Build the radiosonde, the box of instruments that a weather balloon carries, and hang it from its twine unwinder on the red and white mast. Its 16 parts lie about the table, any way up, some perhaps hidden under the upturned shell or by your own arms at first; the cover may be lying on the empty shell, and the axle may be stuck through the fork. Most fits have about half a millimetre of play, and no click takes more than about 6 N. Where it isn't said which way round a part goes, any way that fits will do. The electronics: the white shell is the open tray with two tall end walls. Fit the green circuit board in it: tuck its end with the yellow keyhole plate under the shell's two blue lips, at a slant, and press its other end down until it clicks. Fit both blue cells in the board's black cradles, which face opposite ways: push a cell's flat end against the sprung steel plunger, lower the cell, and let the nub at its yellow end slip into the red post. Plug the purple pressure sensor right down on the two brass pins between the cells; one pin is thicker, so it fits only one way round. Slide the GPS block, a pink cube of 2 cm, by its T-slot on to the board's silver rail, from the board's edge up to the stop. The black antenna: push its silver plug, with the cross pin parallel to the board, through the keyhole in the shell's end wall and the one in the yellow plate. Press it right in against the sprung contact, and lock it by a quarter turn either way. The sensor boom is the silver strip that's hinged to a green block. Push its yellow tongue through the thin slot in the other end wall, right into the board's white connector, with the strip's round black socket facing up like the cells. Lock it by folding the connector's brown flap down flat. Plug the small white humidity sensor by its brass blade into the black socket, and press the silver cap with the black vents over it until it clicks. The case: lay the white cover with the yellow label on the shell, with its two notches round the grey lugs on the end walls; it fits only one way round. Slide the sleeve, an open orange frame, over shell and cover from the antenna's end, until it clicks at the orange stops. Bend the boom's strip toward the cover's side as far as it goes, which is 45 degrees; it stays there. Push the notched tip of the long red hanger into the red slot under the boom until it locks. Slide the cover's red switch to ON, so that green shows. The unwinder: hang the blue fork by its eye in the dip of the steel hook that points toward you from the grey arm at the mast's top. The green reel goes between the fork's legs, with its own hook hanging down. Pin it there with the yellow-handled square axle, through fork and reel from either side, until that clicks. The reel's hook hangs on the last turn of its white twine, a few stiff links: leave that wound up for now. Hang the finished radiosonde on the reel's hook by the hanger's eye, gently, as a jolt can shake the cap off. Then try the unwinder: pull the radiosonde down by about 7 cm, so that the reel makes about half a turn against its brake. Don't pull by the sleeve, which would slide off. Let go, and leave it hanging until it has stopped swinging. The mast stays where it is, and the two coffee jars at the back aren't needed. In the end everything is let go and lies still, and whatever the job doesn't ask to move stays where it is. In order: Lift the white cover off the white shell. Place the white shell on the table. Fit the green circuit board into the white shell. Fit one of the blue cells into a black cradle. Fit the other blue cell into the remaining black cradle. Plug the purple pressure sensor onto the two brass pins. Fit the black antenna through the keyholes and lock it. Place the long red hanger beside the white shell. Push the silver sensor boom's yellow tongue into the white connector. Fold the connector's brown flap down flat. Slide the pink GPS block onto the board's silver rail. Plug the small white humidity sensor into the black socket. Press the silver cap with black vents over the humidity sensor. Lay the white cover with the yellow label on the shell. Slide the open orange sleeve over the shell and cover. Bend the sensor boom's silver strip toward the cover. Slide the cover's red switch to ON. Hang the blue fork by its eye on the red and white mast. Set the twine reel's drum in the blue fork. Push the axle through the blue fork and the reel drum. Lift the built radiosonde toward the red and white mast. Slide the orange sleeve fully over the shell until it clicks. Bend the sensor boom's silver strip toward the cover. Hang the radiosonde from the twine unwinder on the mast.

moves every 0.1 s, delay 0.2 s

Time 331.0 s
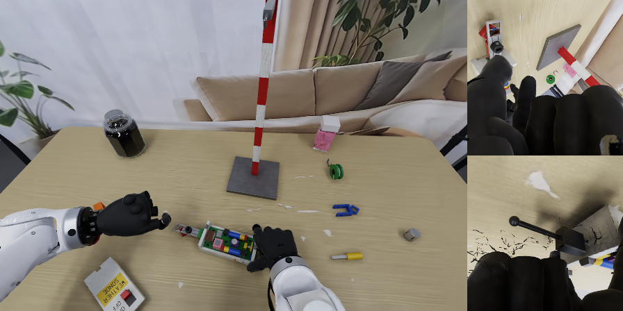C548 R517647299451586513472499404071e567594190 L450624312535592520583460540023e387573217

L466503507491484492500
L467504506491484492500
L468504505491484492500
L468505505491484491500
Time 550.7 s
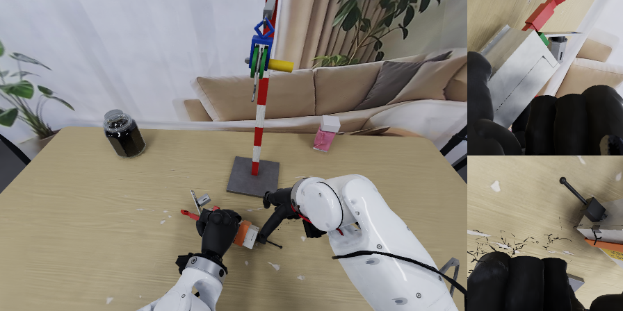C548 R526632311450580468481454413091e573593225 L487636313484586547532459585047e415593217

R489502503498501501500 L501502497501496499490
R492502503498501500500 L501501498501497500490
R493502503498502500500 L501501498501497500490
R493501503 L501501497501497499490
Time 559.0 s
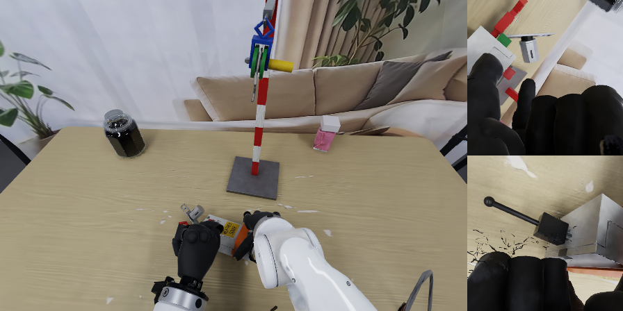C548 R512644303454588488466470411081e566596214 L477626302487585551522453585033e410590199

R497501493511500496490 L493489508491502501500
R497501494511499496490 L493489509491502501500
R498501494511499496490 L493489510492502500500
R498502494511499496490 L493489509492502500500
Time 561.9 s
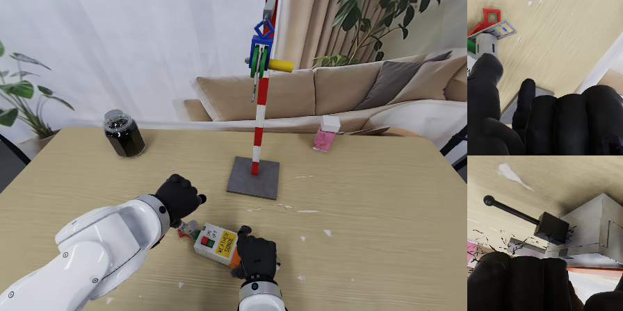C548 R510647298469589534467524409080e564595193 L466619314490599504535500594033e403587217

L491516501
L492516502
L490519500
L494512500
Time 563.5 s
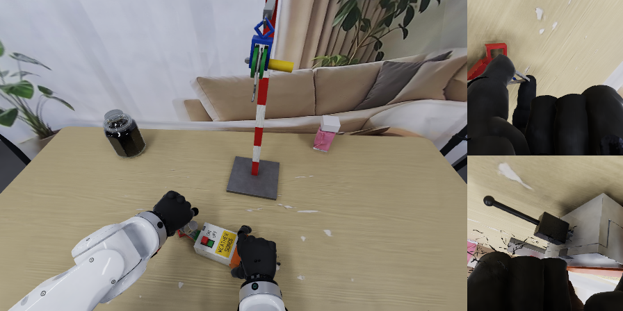C548 R510647298469589534467524409080e564595193 L460636315488599503534501594019e402586214

L501501499500500500486
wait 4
R499501500 L498504500497500493490
R499502500 L496507501495500487490
R498502500 L492509502494500485490
R498502500 L492510501493500484490
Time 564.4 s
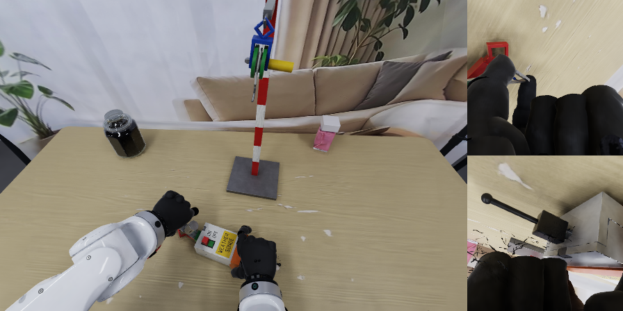C548 R510647298469589534467524409080e564595193 L460637315495600501534500594019e401586214

R499502500 L493511501493500484490
R499502500e493500496 L494511500494500485490
R499502500e492500495 L495511500494500485490
R499502499 L496512499493500484490
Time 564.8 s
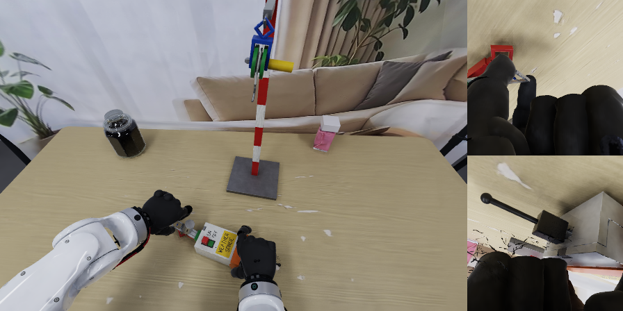C548 R510647298469589535466524409080e564595193 L458640316519598493534500594019e400585213

R499502499 L497511499493500485490
R499502499 L498510499494500487490
R499502499 L499508499496501490490
R499502499 L500508499496501491490
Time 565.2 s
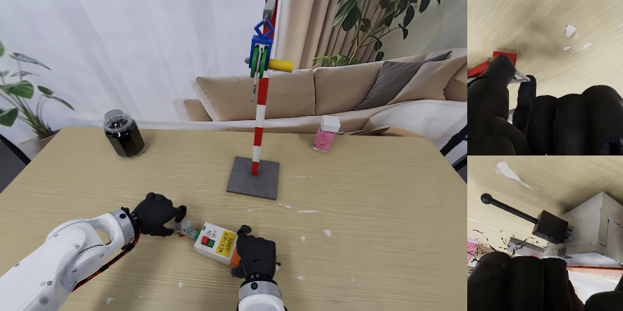C548 R510647298469589535466524409080e562595192 L456644317539591485534501594019e400585214

R499502499 L500508499495501489490
R499502499 L500507499495500490490
R498502500 L501505499497500494490
R498502500 L501503499499501496490
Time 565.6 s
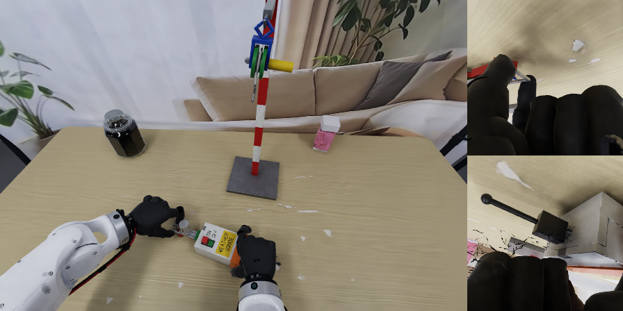C548 R510647298469589535466524409080e562595192 L456647316552583480534501594019e402586216

R499502499
R499502499
R499502499
R499502499
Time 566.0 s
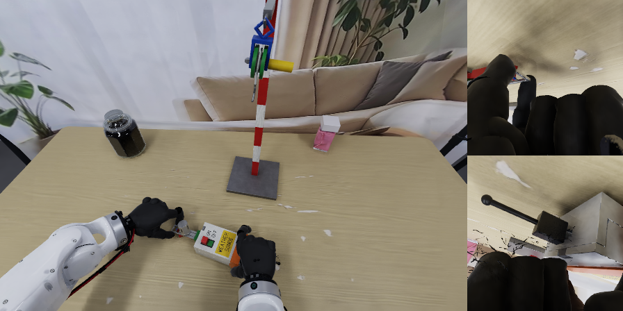C548 R510647298469589535466524409080e562595192 L456648316556580479534501594019e402587217

R499502499
R499502499
R499502499
R499502499
R499502499 L501500500500500500514
R499502499 L500500500500500500510
R499502499 L499500500500500500518
R499502499 L497500502500499500511
R499502499 L492496504500499500506
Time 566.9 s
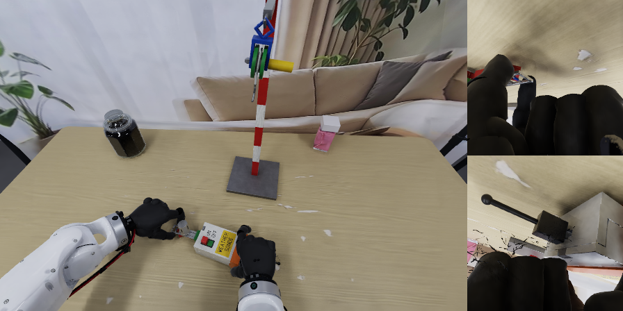C548 R509647298469588535466524409080e562595192 L456648316556580478536501593023e402587218

L488492505
L478478506502498503509
L471466506503498505509
L472459502504496511505
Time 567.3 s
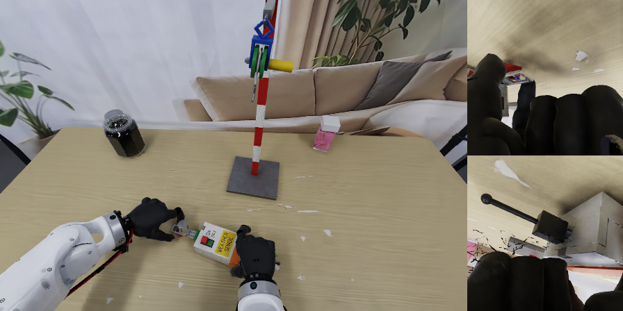C548 R509647298469588535466524409080e562595192 L454647316556579477536502593032e401585217

L477458498505494515500
L503466495506495515500
L521479495506496513500
L525487495505498509500
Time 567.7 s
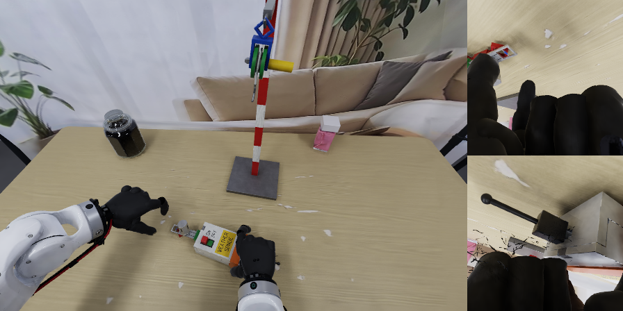C548 R509647298469588535466524409080e562595192 L446632315543589483530503595037e394580212

L521494497503498506500
L517498500502498504500
L516499501502499503500
L512498502502499502500
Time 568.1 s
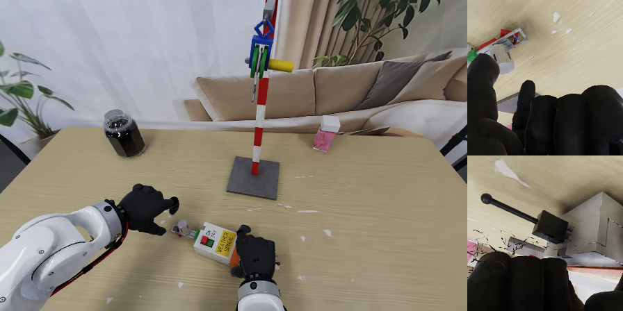C548 R509647298469588535466524409080e562595192 L455629313532594489527502596037e395582209

L509498502501499502500
L507498502
L506498503502498501500
L505498503502498502500
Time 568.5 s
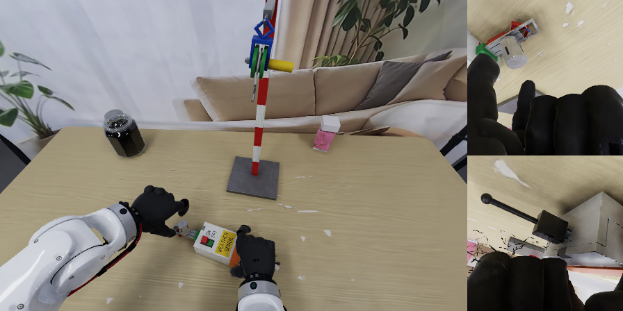C548 R509647298469588535466524409080e562595192 L460629312529595490526502596037e398584210

L505498502
L505498502
L501498503
L498498503
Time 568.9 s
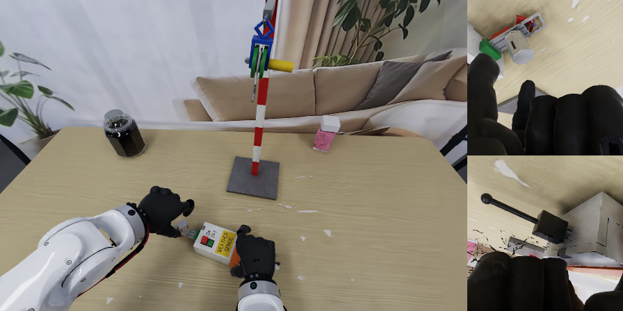C548 R509647298469588535466524409080e562595192 L463630312528596491526502597037e399585210

L497497504
L497497504
L497497504
L497498504
L498498503
L498499502
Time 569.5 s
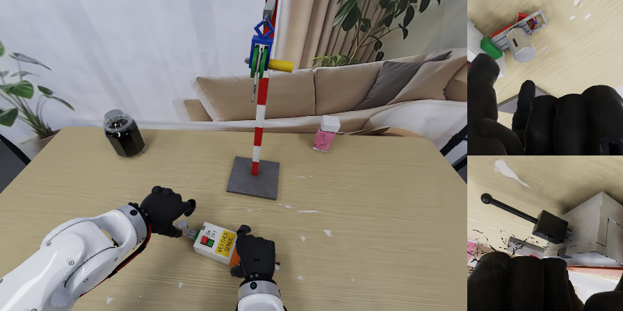C548 R509647298469588535466524409080e562595192 L464629312528596491525502597037e400585211

hold
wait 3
L496510503494500498500
L493519505489499496500
L494514505492499497500
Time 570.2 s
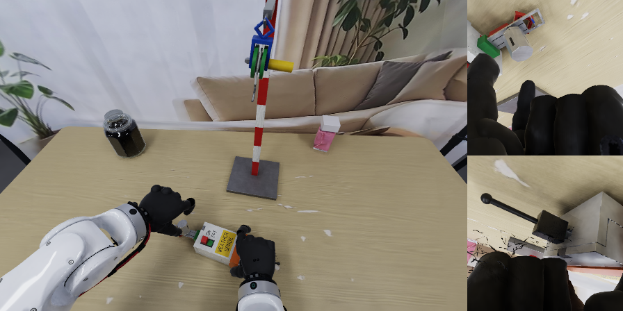C548 R509647298469588535466524409080e562595192 L463630313528595490525503597037e400585211

L496512504493499497500
L497513503492500497500
L496513503493500497500
L498509503495500498500
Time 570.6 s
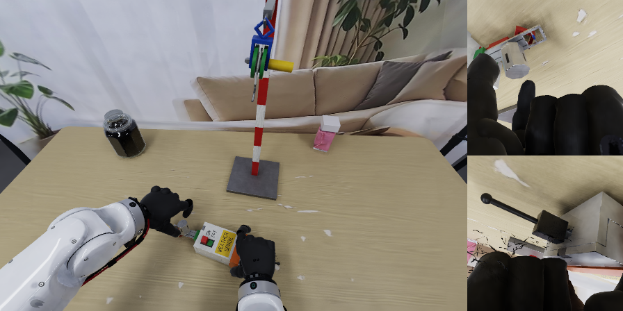C548 R509647298469588535466524409080e562595192 L461636315533592479524513596037e401586215

L500508500497500499489
L502507499499500499489
L504508497499500499495
L503507497
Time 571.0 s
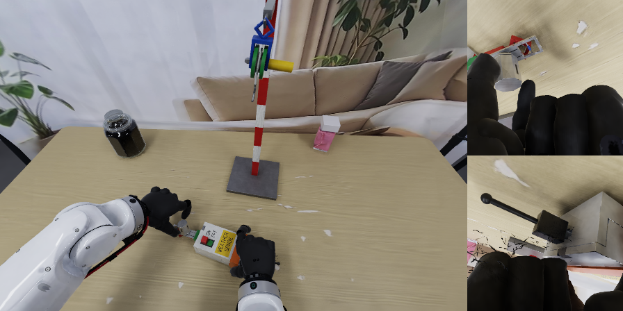C548 R509647298469588535466524409080e562595192 L460639316535590474524518595033e402587218

L505505497
L507503497
L507502497
L505501497500501500472
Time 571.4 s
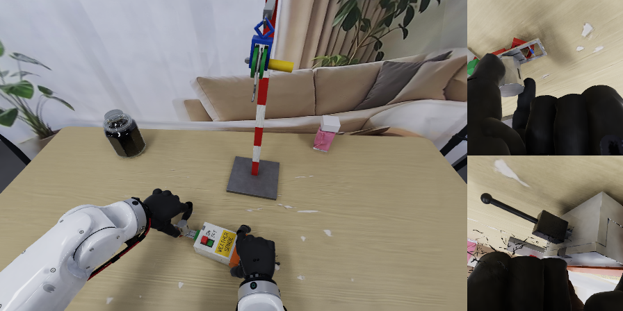C548 R509647298469588535466524409080e562595192 L461641315536590474524518595030e403587218

L503501498500501500472
R500502499 L502501498500500500481
L502501498499500500481
L502501498499500500481
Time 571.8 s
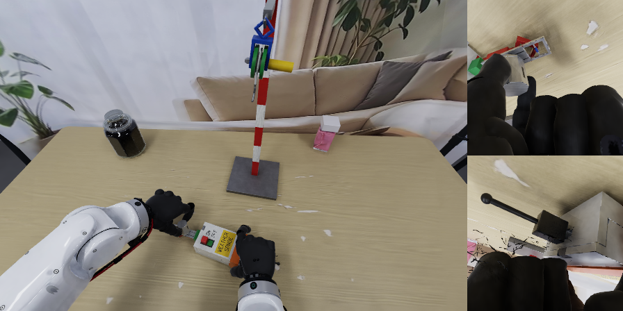C548 R509647298469588535466524409080e562595192 L462641315535590474524518595023e404587218

L502500499
L502500499
L502500499
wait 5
L500500499507503502490
L500500498513505504490
L499502495514506506490
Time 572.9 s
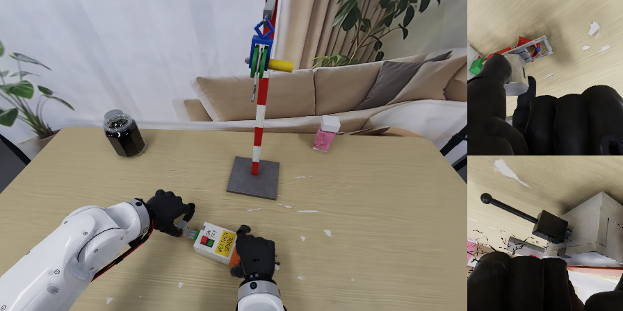C548 R509647298469588535466524409080e562595192 L462641315535590475524517595023e404587217

L499501496514506506490
L499503498508503503490
L498505498
L498506499
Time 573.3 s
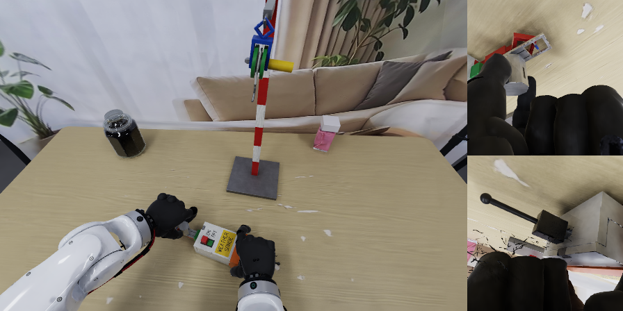C548 R509647298469588535466524409080e562595192 L463641314528595489531502595023e401586213

L498507500
L499509499
L499510499
R500501499 L499509498
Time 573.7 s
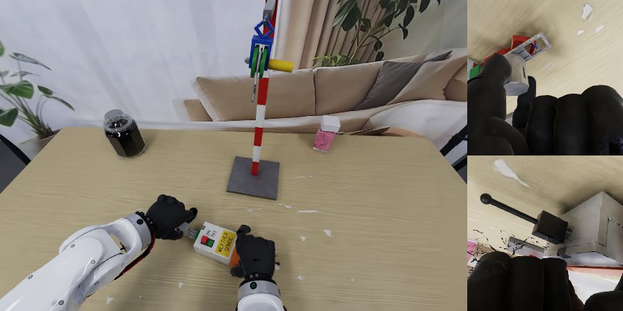C548 R509647298469588535466524409080e562595192 L463642314528596492531499595023e401586212

R500502499 L499507497
R500502499 L499507496
R500502499 L499507496
R500502499 L499507496
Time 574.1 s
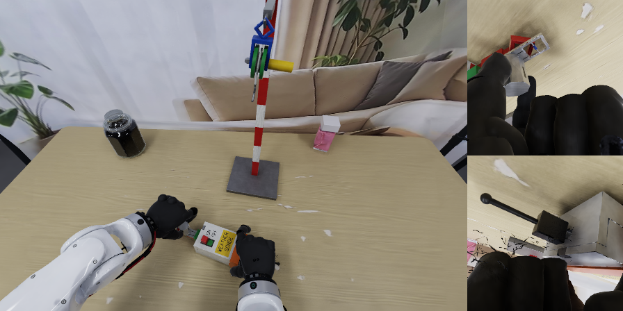C548 R509647298469588535466524409080e562595192 L463642315528596492531498595022e401586213

R500502499 L499507496
R500502499 L499507496
R500502499 L499507496
R500502499 L499503497499501502524
R500502498 L499500499499501502524
R500502499 L496499500499501501517
R500502499 L491495505
R500501499 L488481505501499501540
R500501499 L488467505501499501540
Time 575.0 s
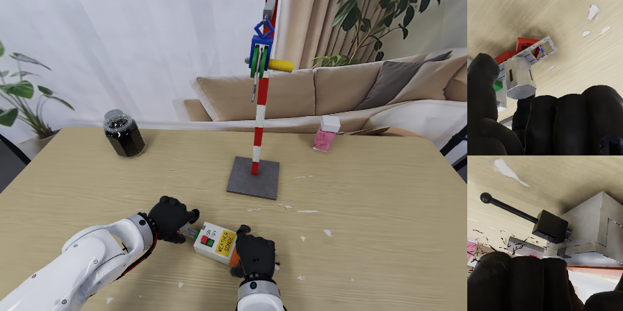C548 R509647298469588535466524409080e562595192 L464643314527596490533501595037e401586213

R500502499 L504473496503500506530
R500502499 L518487486505501511513
R500501498 L528495479504502511506
R500501498 L518497486502501507500
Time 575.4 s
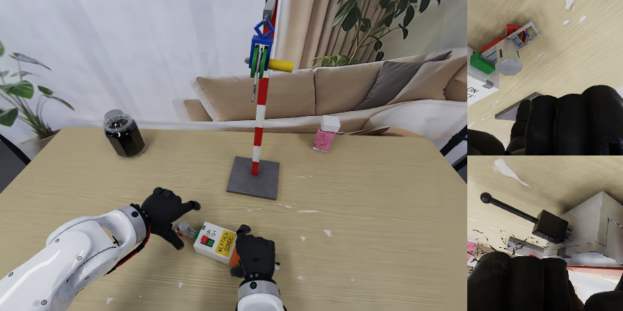C548 R509647298469588535466524409080e562595192 L463634313521597492532500595084e399585212

R500501499 L514497490502501505500
R500501499 L511498491503500506500
R500502499 L514498490502501506500
R500502498 L511499492501500505500
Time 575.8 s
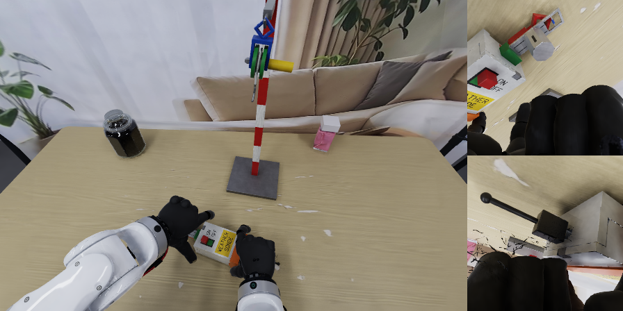C548 R509647298469588535466524409080e562595192 L471633307511599495534501594087e402586211

R500501498 L508498496502500504500
R500501499 L505498498502500503500
R500501499 L504498498502500503500
R500502498 L503498498502500503500
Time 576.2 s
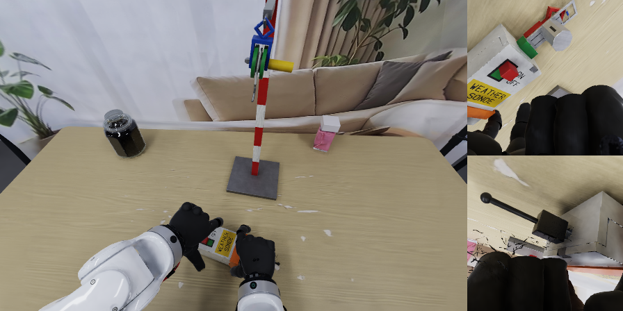C548 R509647298469588535466524409080e562595192 L476633303505600496535502594087e404588211

R500502498 L504498498
R500501499 L503498499501500503500
hold
R500501498 L499499502
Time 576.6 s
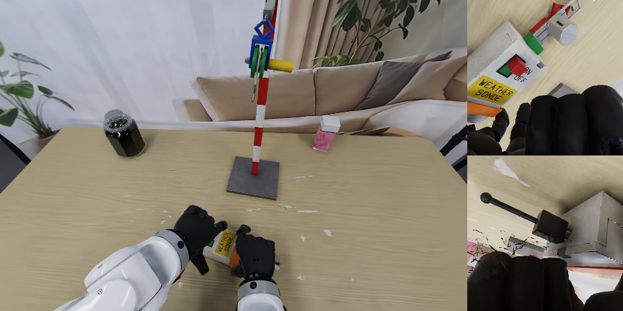C548 R509647298469588535466524409080e562595192 L478633301501600497535502594087e405589211

R500502498 L497499503
R500502499 L497499503
R500501499 L497499503
R500501498 L497499503
R500502498 L498500502
R500502499 L498500502
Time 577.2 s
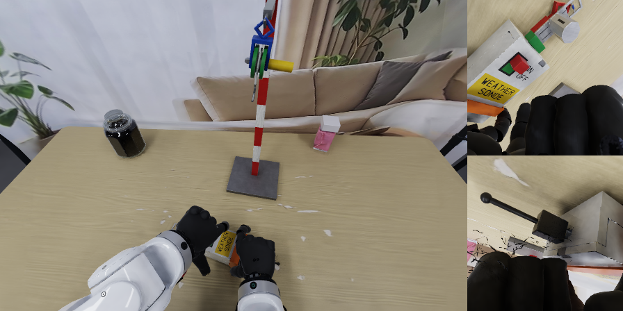C548 R509647298469588535466524409080e562595192 L479632301500600498535502594087e406589211

R500501499
R500501498
R500502498
R500502499
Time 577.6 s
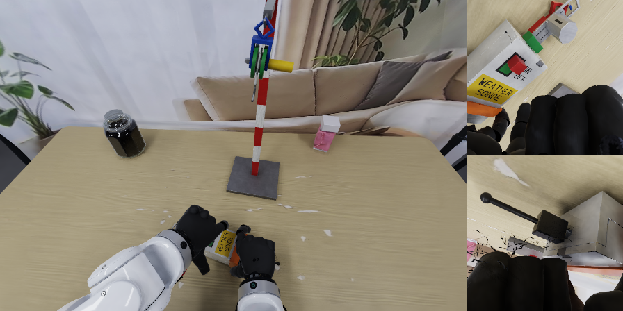C548 R509647298469588535466524409080e562595192 L478632302500600498535502594087e406589212

R500501499 L497509508501500500500
R500501498 L495516515
R500502498 L495515513
R500502499 L497512511
R500501499 L498512509501500500500
R500501498 L497512508
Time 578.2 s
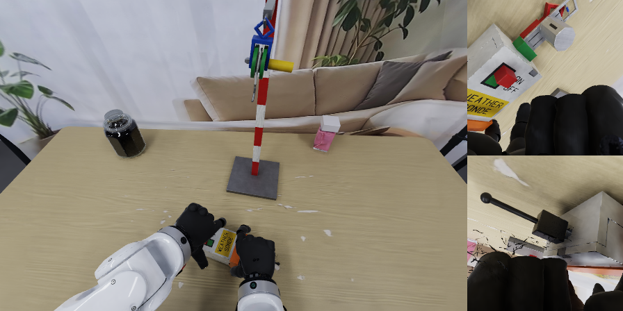C548 R509647298469588535466524409080e562595192 L477637306500600499535501594087e406589213

R500502498 L498510506
R500502499 L501508503500499500486
R500501499 L504507500500500499486
R500501498 L504506498500500499494
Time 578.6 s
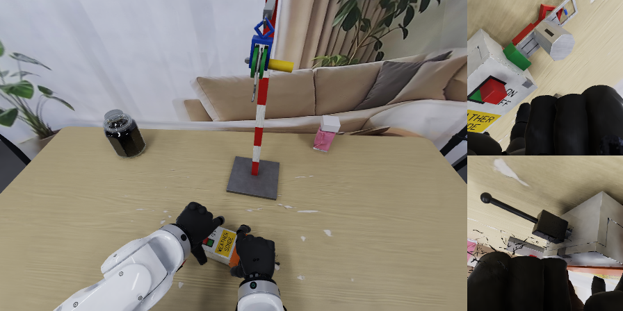C548 R509647298469588535466524409080e562595192 L476641309499600500535500594085e407590214

R500502498 L505504497
R500501499 L507501496
R500501499 L508501495
R500502498 L505500497500500500460
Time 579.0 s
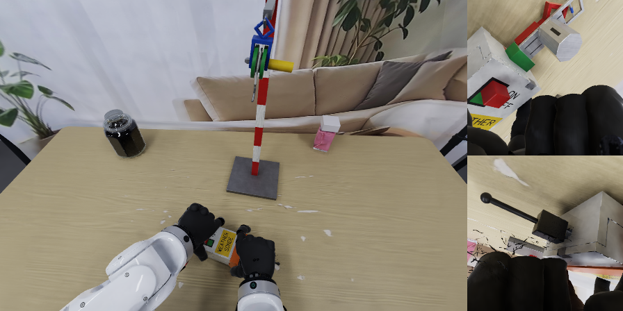C548 R509647298469588535466524409080e562595192 L477643309500600501534499594075e408590215

R500502498 L503500498500500500460
R501501499 L501501498500501500460
R501501499 L501501498499501500460
R501501499 L501501498499500500460
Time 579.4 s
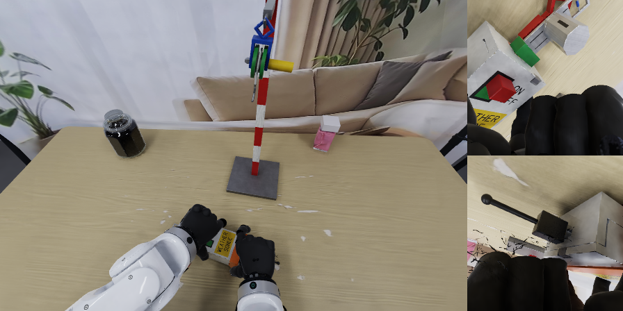C548 R509647298469588535467524409080e562595192 L478643309500600501534499594069e409591214

L502501498
L501501498
L501500498
hold
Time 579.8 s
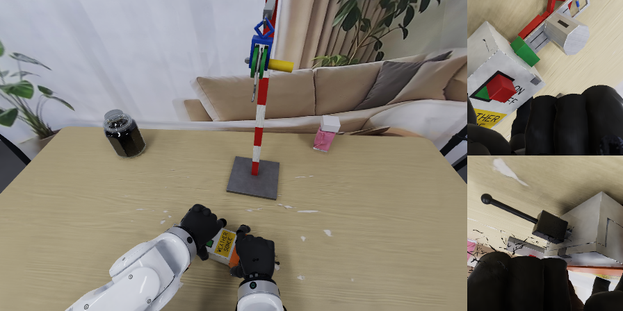C548 R509647298469588535467524409080e562595192 L478643309500600501534500594069e409591215

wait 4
R502499499499499496490
R503497500498498493490
R505498500498497494490
R506498499498498495490
R508499499499499497490
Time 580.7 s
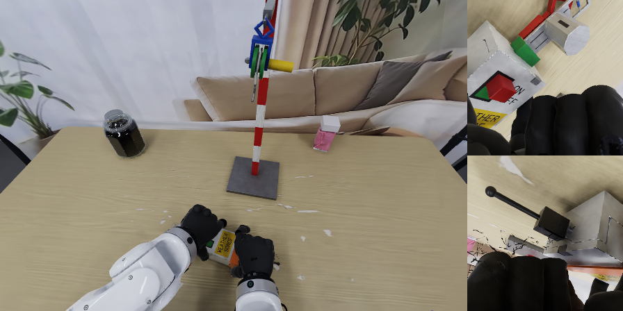C548 R509646298473591533470524408080e562595193 L478643308500600500534500594069e409591214

R509499499
R511500499 L499500502
R512500498 L498500502
R514500498501502500490 L497500503
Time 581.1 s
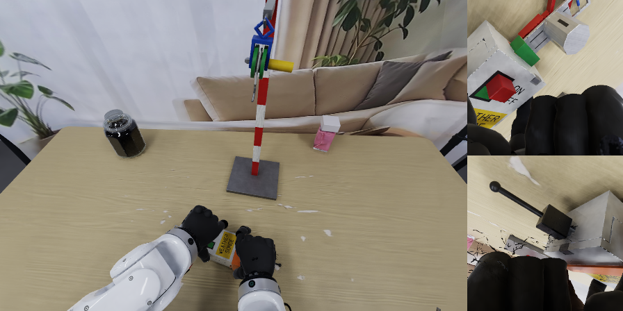C548 R510646297475592530473524407079e564595193 L479643308500600500535500594069e409591214

R516500497501503500490 L495500503
R500500500500500500490 L494500504
R500500500 L493500504
L494500504
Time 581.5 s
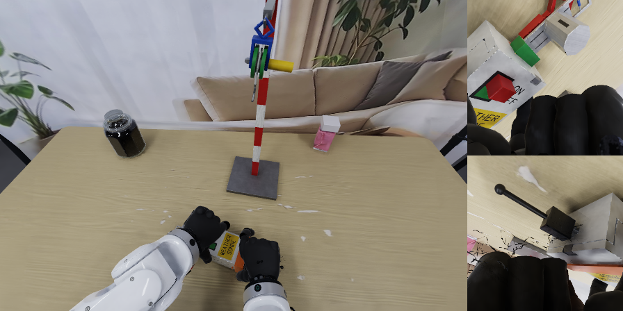C548 R512646296474591531472524407079e566594192 L480643307501600499536500593069e410591214

R502500499 L496500503
R502500499 L496500503
R502500499 L496500503
R502500499500502499490 L496500503
R502500499499502498490 L496500503
R502500498499502498490 L496500502
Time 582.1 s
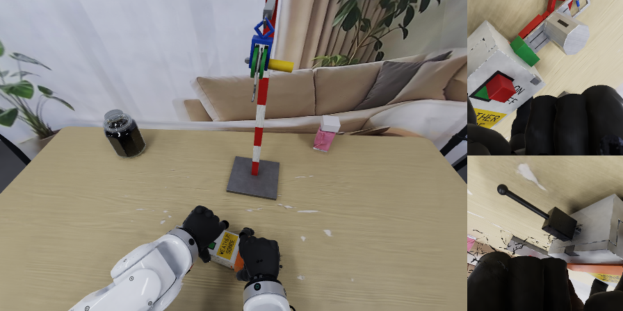C548 R512646296474592531473524407079e566594192 L480643307500600500535500594069e409591214

R501500499499502497490 L497500502
R501500499499502497490 L497500502
R500500499499502497490 L497500502
R500500499499502497490 L497500502
